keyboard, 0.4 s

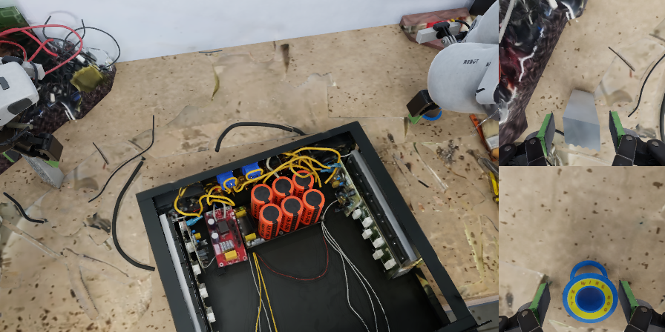R 367 758 549, -7 98 16, 93 1 36, 84. L -369 686 401, 3 98 19, 99 0 -17, 68. Camera 771, 0 87 49, 100 0 0

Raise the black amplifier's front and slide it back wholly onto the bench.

R> r1 w1 z4 L> z20
